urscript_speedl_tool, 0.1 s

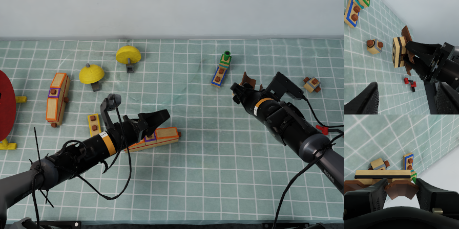R 193 720 371, -15 74 65, -79 -49 37, 43. L -32 664 284, 82 21 54, 36 -91 -20, 47. Camera 852, 0 92 40, 100 0 0

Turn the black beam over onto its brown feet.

speedl(in_tool([0.073, -0.046, -0.042, 0.18, 0.34, 1.11]), a=5) # right
rq_move(255) # right
speedl(in_tool([-0.061, 0.017, 0.044, -0.16, -0.18, -0.31]), a=5) # left
rq_move(135) # left
